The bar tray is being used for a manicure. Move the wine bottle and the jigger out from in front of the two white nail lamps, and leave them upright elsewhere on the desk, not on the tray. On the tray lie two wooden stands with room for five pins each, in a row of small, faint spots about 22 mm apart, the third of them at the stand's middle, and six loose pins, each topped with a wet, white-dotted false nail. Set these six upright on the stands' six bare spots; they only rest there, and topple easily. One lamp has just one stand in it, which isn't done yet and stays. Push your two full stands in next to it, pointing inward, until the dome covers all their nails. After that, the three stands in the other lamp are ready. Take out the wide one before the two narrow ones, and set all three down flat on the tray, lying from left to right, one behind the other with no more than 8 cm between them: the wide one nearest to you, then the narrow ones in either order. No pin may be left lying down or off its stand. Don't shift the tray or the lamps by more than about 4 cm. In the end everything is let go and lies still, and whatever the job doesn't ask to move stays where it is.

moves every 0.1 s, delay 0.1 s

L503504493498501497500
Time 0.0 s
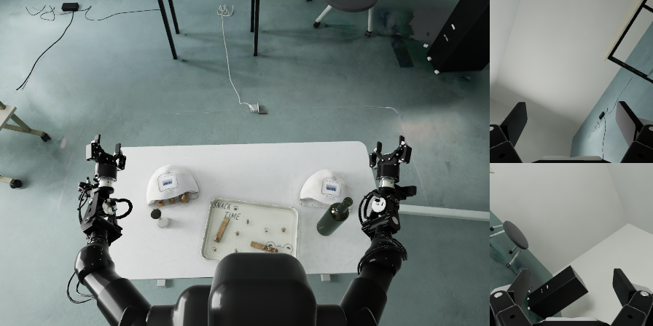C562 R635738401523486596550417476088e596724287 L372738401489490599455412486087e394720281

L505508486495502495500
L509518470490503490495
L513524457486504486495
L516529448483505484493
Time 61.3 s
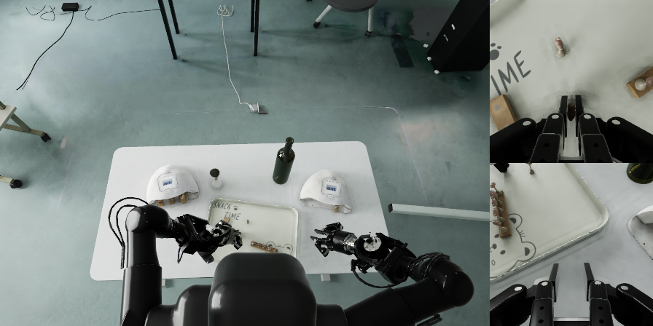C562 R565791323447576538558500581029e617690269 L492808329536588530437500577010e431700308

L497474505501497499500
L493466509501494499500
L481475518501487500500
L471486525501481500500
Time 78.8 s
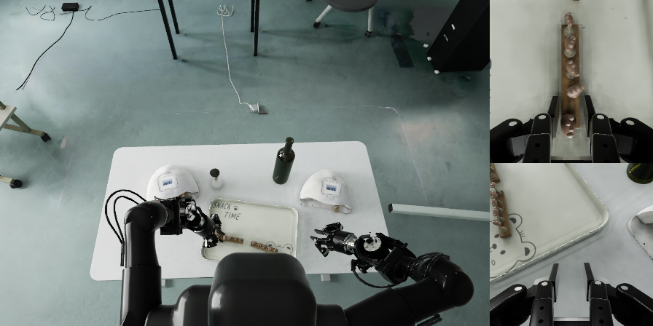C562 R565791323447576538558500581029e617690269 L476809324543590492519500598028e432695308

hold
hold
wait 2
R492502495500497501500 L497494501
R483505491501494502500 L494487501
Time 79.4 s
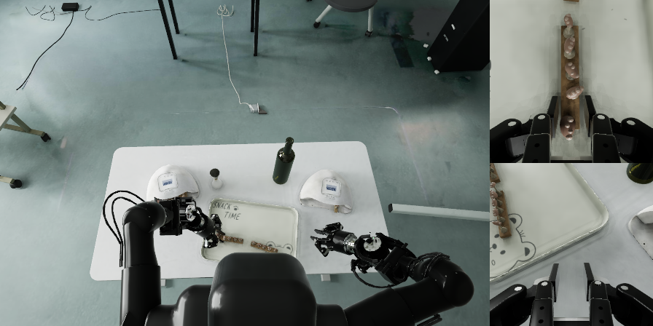C562 R565791323447576538558499582029e616691269 L476809324543590492519500598029e430694308

R464510481502488506500 L487475504
R450515472503484508500 L481466505500498499500
R449517470503484508500 L479474508502491498500
R453515472502485508500 L479485508503484497500
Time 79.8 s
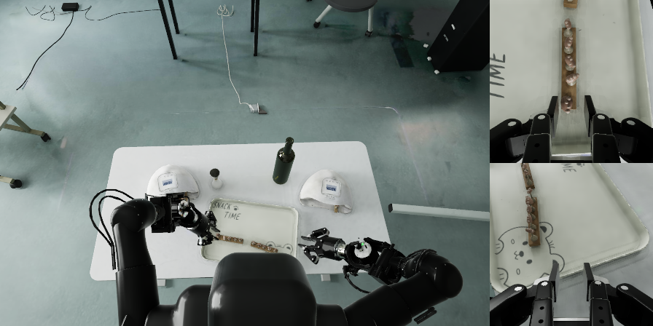C562 R548796315433568530540499592029e614697274 L470798326545589495514498599029e424686306

R468511481501490505500 L477493506503477495500
R479507488501494503500 L474496507504473494500
R490503495501497502500 L472499506504472494500
R497501498 L473499505503471494500
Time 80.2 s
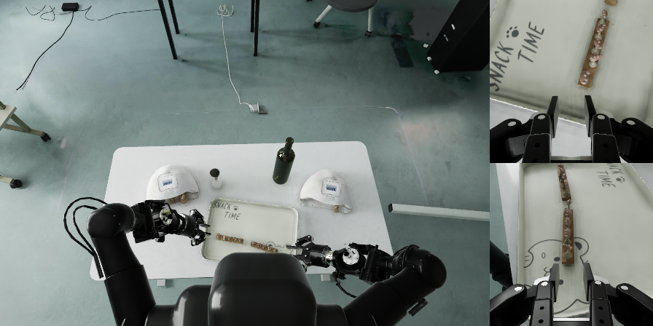C562 R539799310427564524531499595029e612703278 L462796329549586515483493598029e413683302

L473499505503471494506
L472500505503471493506e468510479
L472500505503471493505e470513479
L471500505504470494500
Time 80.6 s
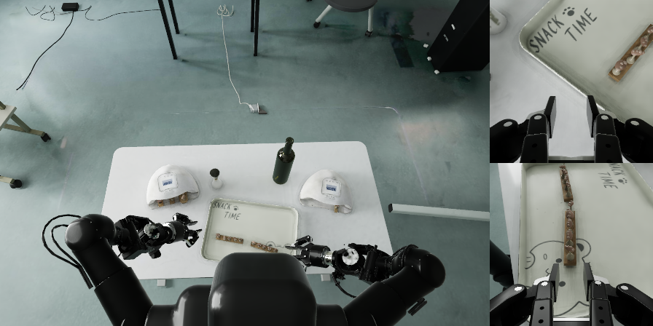C562 R538799309427564524530499595029e611703278 L450796333544579543439492579035e401687294

L473500504504471494500
L475501503503472493500
L475501503503473493500
L475501503503474494500
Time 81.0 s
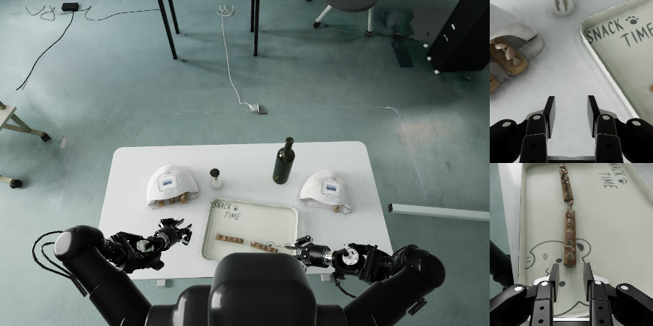C562 R538799309427564524530499595029e611703278 L439795337529572564412495546035e395692289

L480501502502478495500
L485501501502482496500
L491501501501489497500
L496502499500494498500
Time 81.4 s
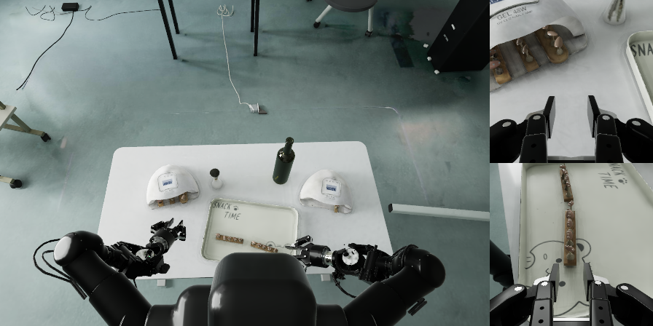C562 R538799309427564524530499595029e611703278 L431795338515568571402499521035e393696288

L499500501501497499500
hold
L503500500
L503499500
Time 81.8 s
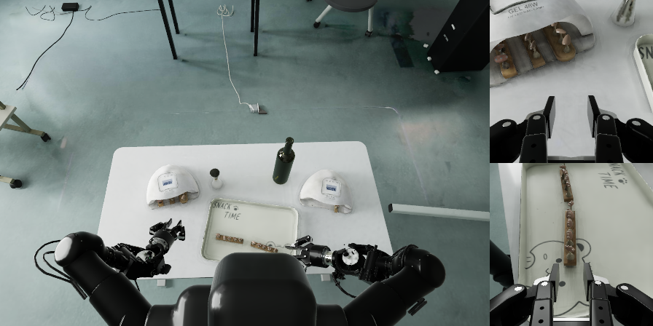C562 R538799309427564524530499595029e611703278 L430795338513568572402499518035e393697287

L503499500
hold
hold
hold
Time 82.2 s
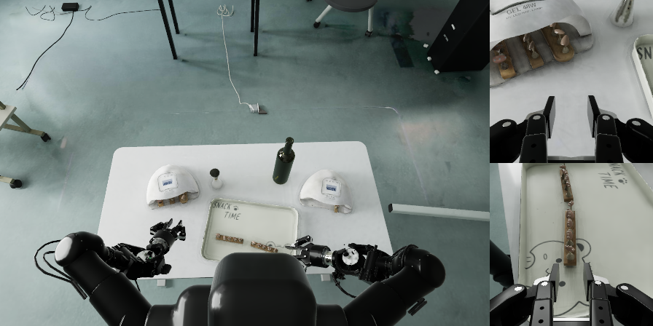C562 R538799309427564524530499595029e611704278 L431795338513568572402499518035e393697288

hold
R496504501
R492507502
R485512504
R481516505
R479516504
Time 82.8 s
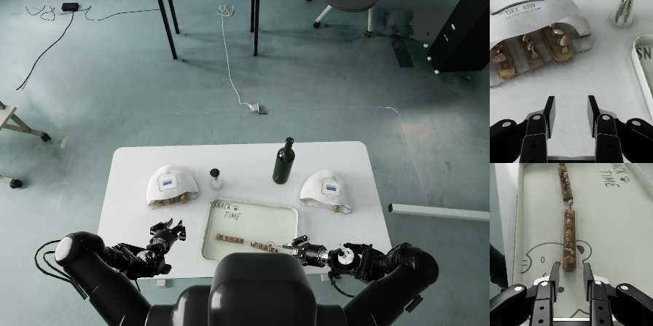C562 R534803311427564524530499595029e608708281 L431795338513568572402500518035e393697288

R480516504
R485512503
R489508502
R494504501499500500490
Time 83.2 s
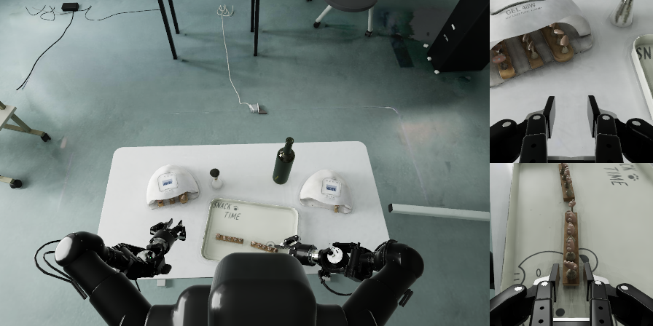C562 R528808312427564524530499595029e604713284 L431795338513568572402500518035e393697288

R497502501500501500490
R499501501500501500482
R499500500500500500487
R499500500500500500490
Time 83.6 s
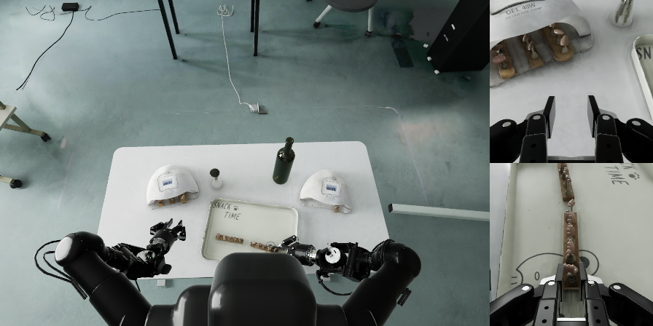C562 R527809312427564524531499595018e604714284 L431795338513568572402500518035e393697288

R500500500500500500490
R500500500500500500490
hold
R500493500
R500486500
R510479504500505500490
R519477506501510500490
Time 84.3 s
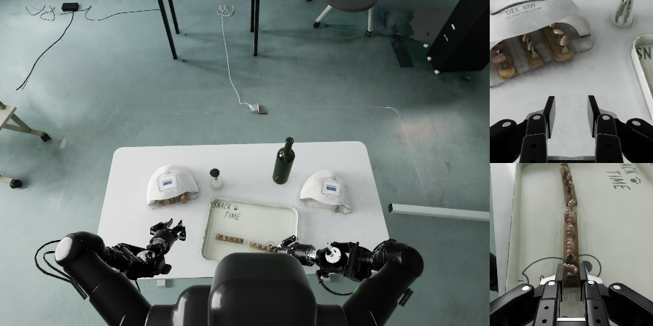C562 R527805312427564524531500595018e605712283 L431795338513568572402500518035e393697288

R535486508501517500490
R546497510500523500490
R553503509499526499490
R554503508499527499490
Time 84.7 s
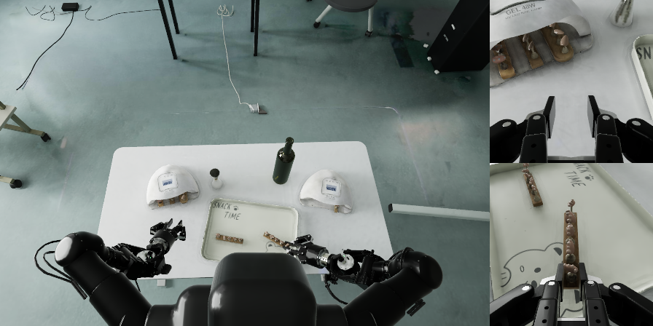C562 R541800316435563543555499584018e612706276 L431795338513568572402500519035e393697288

R554503508499527500490
R553503508500527500490
R554503508500527500490
R553503507499527500490
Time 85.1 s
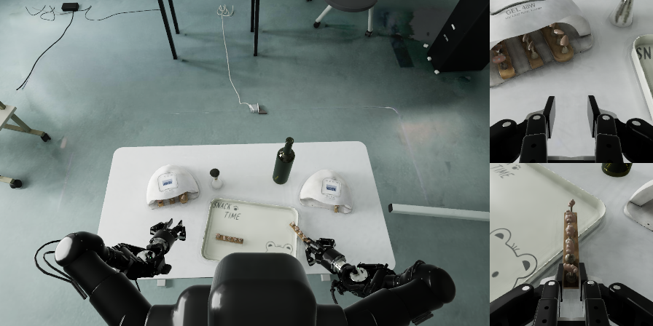C562 R562801320457563564583499556018e616705268 L431795338513568572402500519035e393697288

R551503508499526499490
R548502509500525500490
R532504512500521500490e500509494
R518508515500518499490e497515500
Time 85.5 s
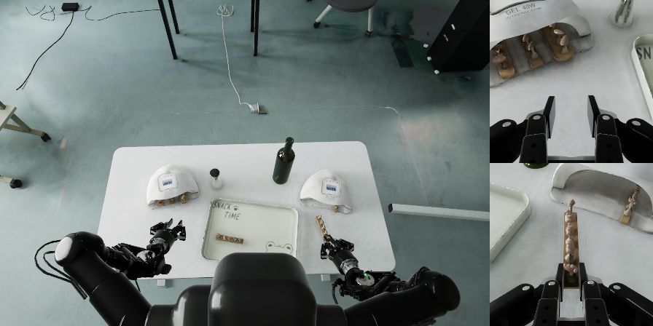C562 R582803324483564575598499522018e617706265 L431795338513568572402500519035e393697288

R504509511500512500490
R497508507500506501490
R497503504
R499501502
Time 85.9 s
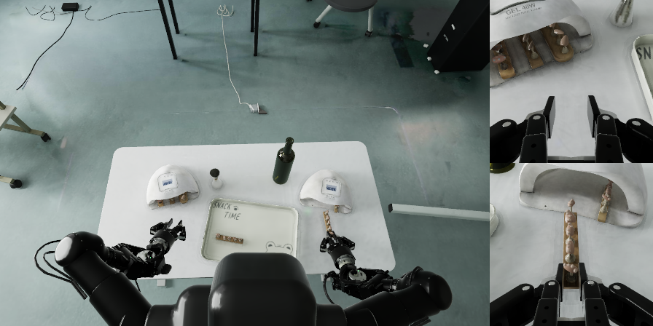C562 R584805328495564577600499507018e616711266 L431795338513568572402500519035e393697288

hold
hold
R500500506500502500490
R500500511500504500490
R498499522500507500490
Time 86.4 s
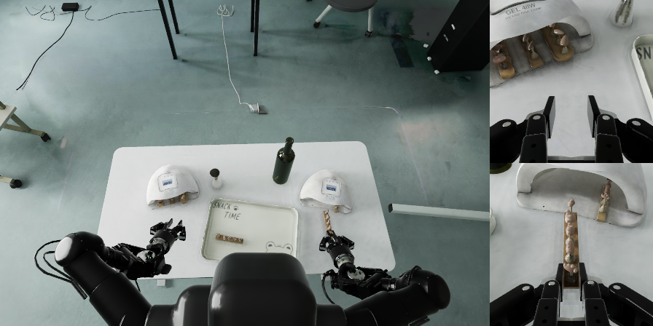C562 R585806330498564577600499504018e615712267 L431795338513568572402500519035e393697288

R497500529500510500490
R494499534501510501490
R493500533501510501490
R494500534501509500490
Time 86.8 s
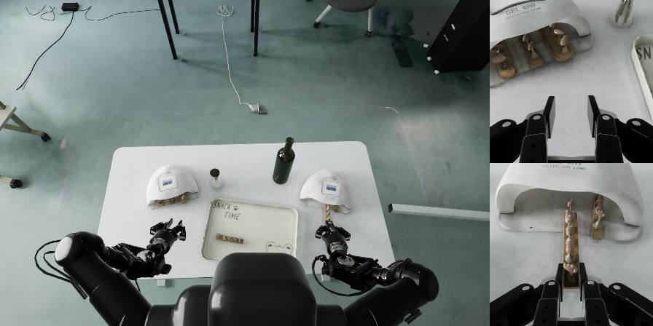C562 R585806341508564576599499490018e611716272 L431795338513568572402500519035e393697288

R494501534500509500490
R497500534500506500490
R499499534501502500490
R503499529
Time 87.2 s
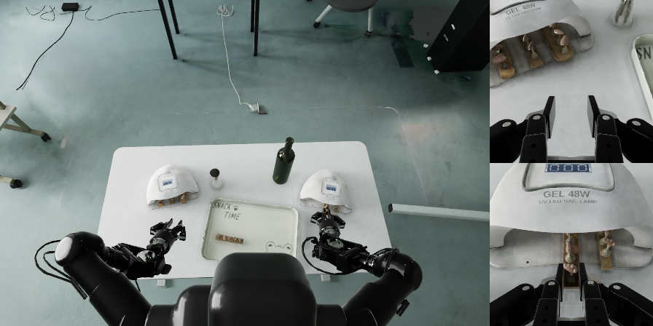C562 R584807354516564575598499479018e605720279 L431795338513568572402500519035e393697288

R504500525
R502503516
R501504508
R500504502
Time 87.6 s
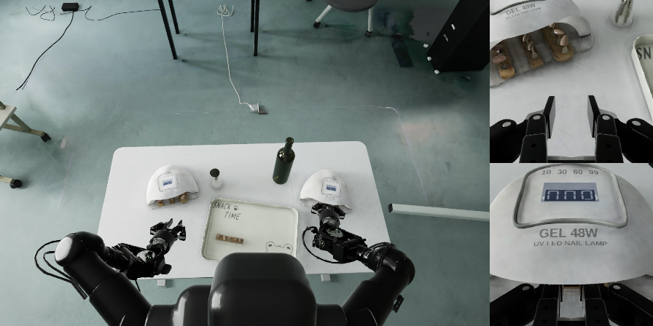C562 R586807362517564575598499479018e602721282 L431795338513568572402500519035e393697288

R500502501
R500501500500501500514
R500501500500500500508e498496505
R500501500500500500505e498495505
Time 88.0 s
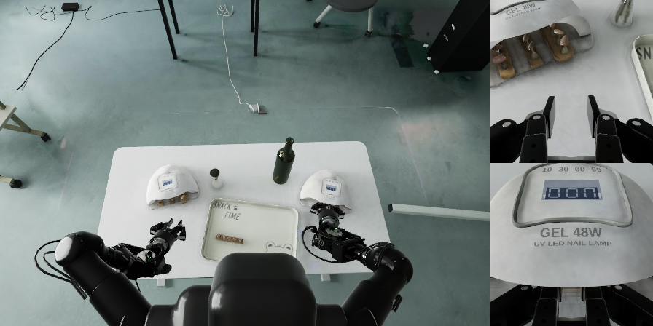C562 R585808362517564575598499478024e602722282 L431795338513568572402500519035e393697288

R500499502
hold
hold
hold
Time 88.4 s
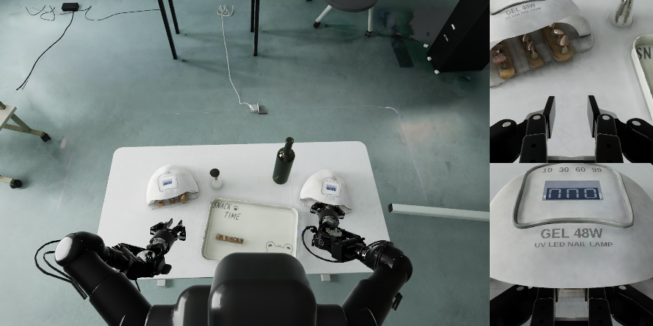C562 R585808363517564575598499479027e601721283 L431795338513568572402500519035e393697288

hold
hold
hold
hold
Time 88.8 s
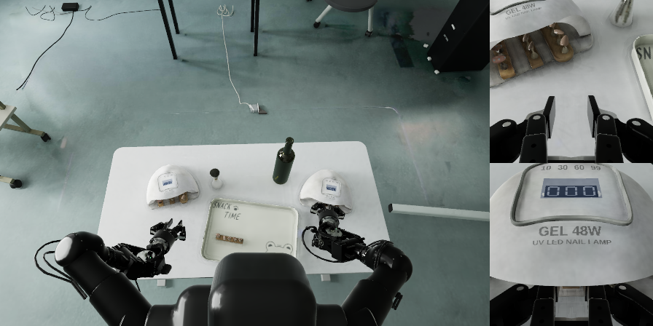C562 R586808362517564575598499478027e602720283 L431795338513568572402500519035e393697288

R498493493
R497487485
R490481475500496500500
R484477469500492500500
R469485471500483500500
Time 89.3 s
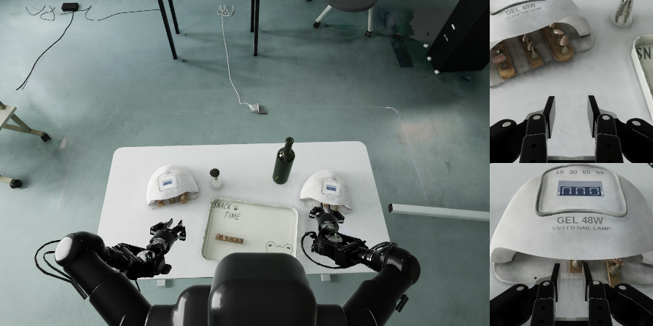C562 R580802353512564576599500485027e605716281 L431795338513568572402500519035e393697288

R458493476500475500500
R452499477499472500500
R452499478499471500500
R450498478500471500500
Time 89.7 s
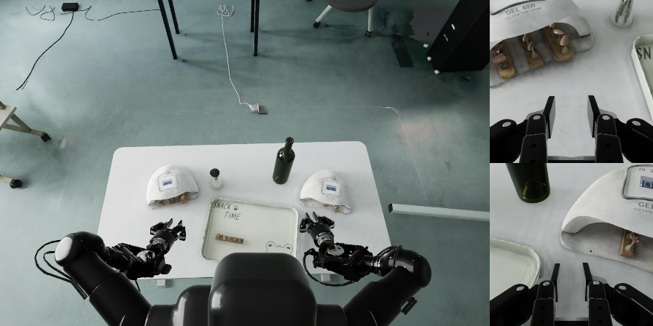C562 R560800344481564574597500525027e608712280 L431795338513568572402500519035e393697288

R451498478500471500500
R449499477500470500500
R448498478500470500500
R448498479500470500500
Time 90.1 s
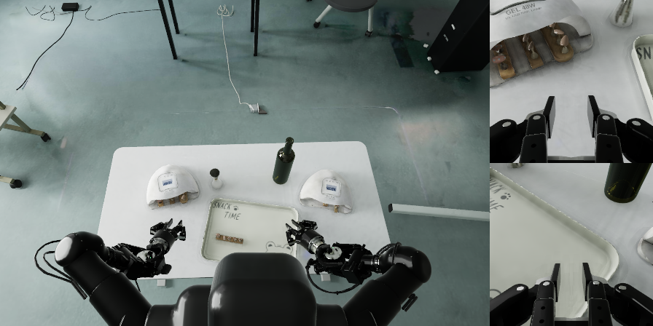C562 R541800336454564562580500559027e607710282 L431795338513568572402500519035e393697288

R448498480501470500500
R448499479501470499505
R447499478500470499505
R452498481500473500500
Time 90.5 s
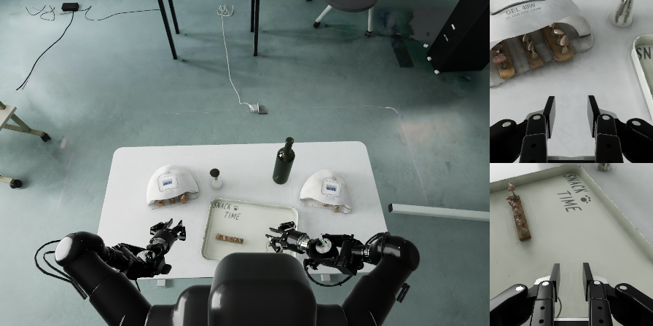C562 R517799325430564532543500590030e599710290 L431795338513568572402500519035e393697288

R458498484501476500500
R471500488501484500500
R481500493500490500500e489505506
R492500496500495500500
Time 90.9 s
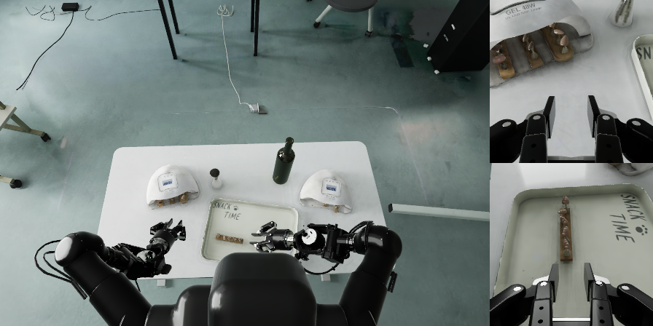C562 R505799321424564516520500598031e592710296 L431795338513568572402500519035e393697288

R498500499
hold
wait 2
R496505500
R492508501
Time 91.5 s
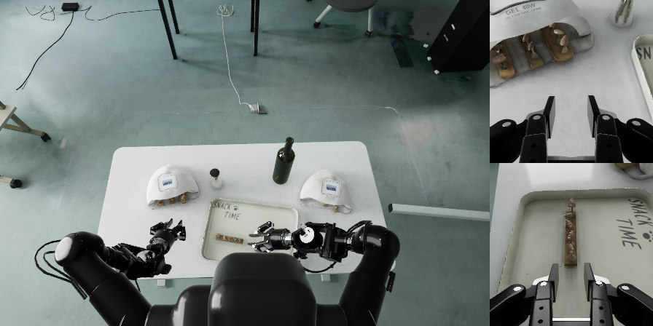C562 R504799320424564514518500598031e591712296 L431795338513568572402500519035e393697288

R485512502
R481515503
R479516502
R479516501
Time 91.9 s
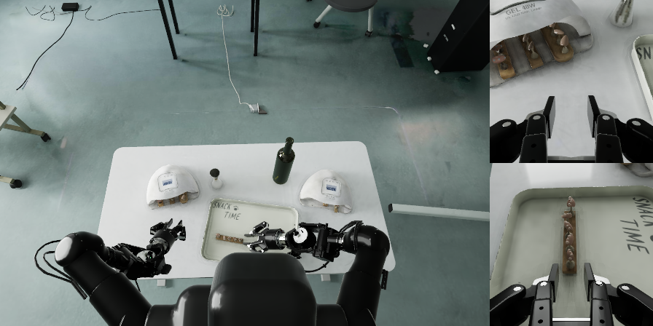C562 R498805322424564514518499598031e585717298 L431795338513568572402500519035e393697288

R484512500
R489509500
R495504501500501500489
R497501500500501500489
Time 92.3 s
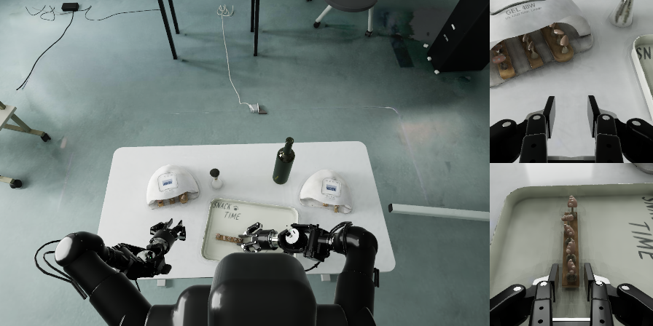C562 R493808322424564514518499598027e581720298 L431795338513568572402500519035e393697288

R499500499499500500481
R499500499499500500486
R499500501500500500490
R499500501500500500490
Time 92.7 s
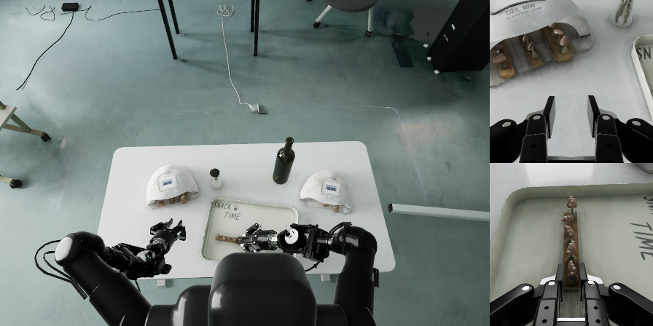C562 R493808322424564514518500598018e580721298 L431795338513568572402500519035e393697288

R500500500500500500490
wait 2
R500494500
R500487500
R510479503501503500490
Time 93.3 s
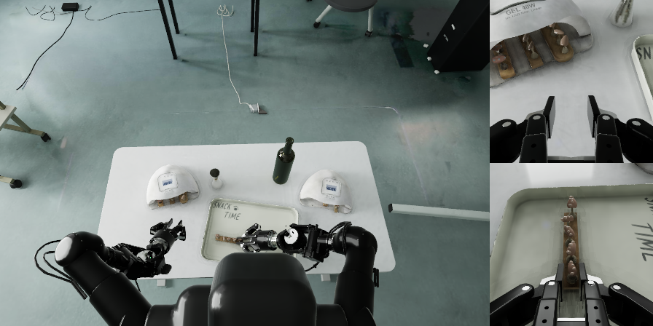C562 R492806321424564513518500598018e582719298 L431795338513568572402500519035e393697288

R520476504501507500490
R539486505500513500490
R552496506500517500490
R561503505499519499490
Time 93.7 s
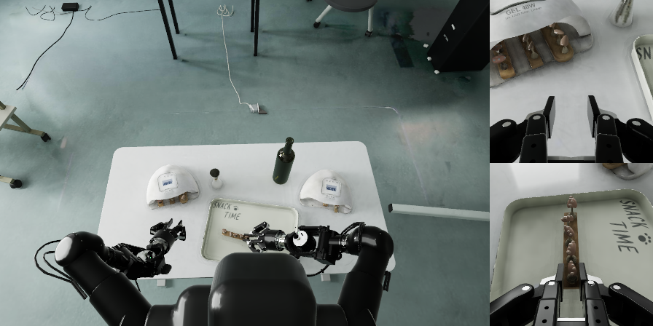C562 R502800323426563524530500595018e591714295 L431795338513568572402500519035e393697288

R561502504500520500490
R562502504500521500490
R562503503499520499490
R562503504499520499490
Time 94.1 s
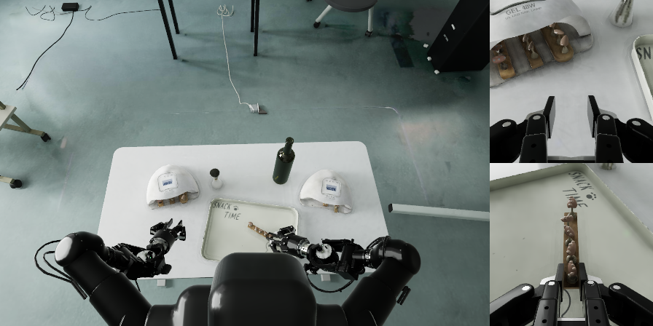C562 R526801324436563543555500583018e604711285 L431795338513568572402500519035e393697288

R562503504500521500490e524495468
R563503503500521500490e521495469
R563504502499520499490
R562503502499520499490
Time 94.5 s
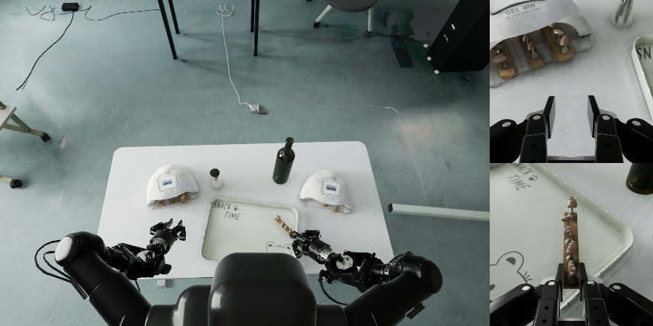C562 R550802326450563559577500564018e612709274 L431795338513568572402500519035e393697288

R561502504500520499490
R554503505500519499490
R546504506500519499490
R525505509500518500490
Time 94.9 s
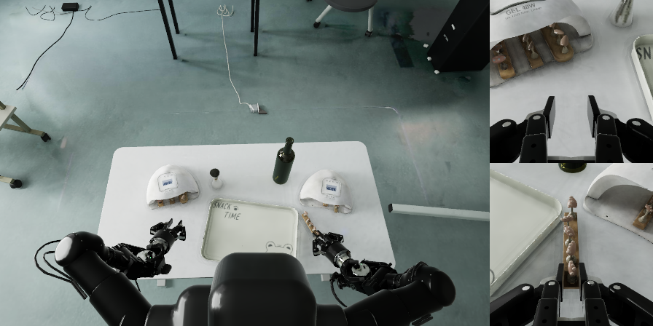C562 R572803328469564570591500540018e616707268 L431795338513568572402500519035e393697288

R509507511500516500490
R495505508500510501490
R492504505500506501490
R495502502
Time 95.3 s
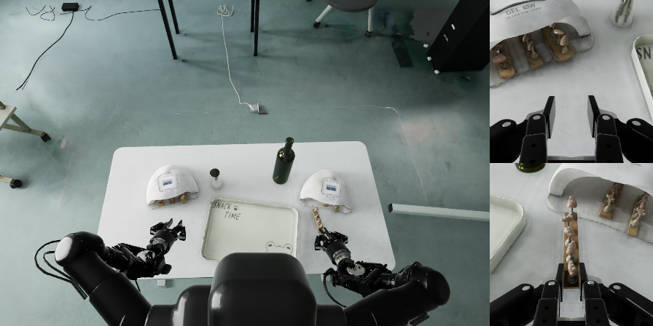C562 R577805331484564575598499521018e615710268 L431795338513568572402500519035e393697288

R497501500
hold
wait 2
R499500506500501500490
R499500511500502500490
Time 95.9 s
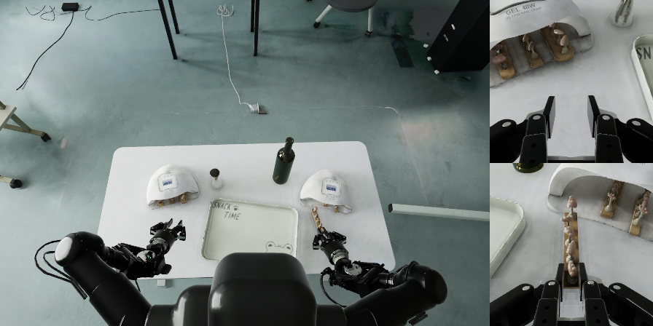C562 R576806332486565575598500519018e614712270 L431795338513568572402500519035e393697288

R499500521501505500490
R500500528501507500490
R497500532500508500490
R497500533500508500490
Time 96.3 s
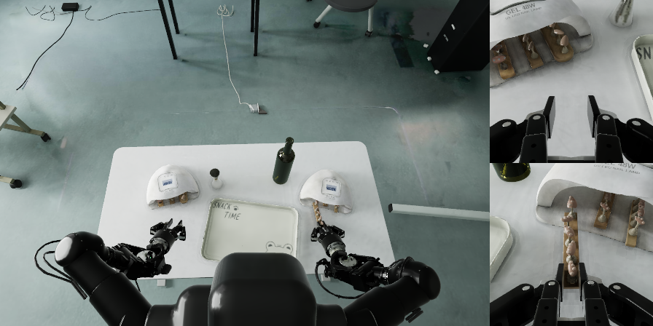C562 R577806340492564576599500511018e612714273 L431795338513568572402500519035e393697288

R495499533501507500490
R497500533501508500490
R496500533501508500490
R496500533501507500490
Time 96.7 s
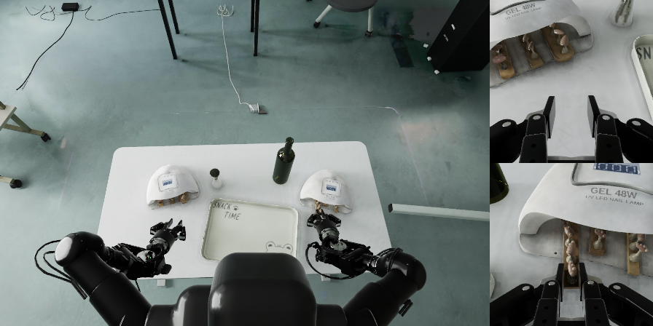C562 R577806353502564577600499498018e606718279 L431795338513568572402500519035e393697288

R496500528500506501490
R497500524500505500490
R498503515
R498505508500501500490
